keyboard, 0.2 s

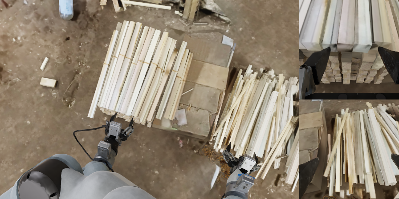R 380 1089 118, 35 55 76, 91 0 -42, 101. L -105 1084 249, 26 49 83, 96 -4 -28, 70. Camera 1330, 0 96 28, 100 0 0

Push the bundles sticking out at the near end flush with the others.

L> a3 r1 s6
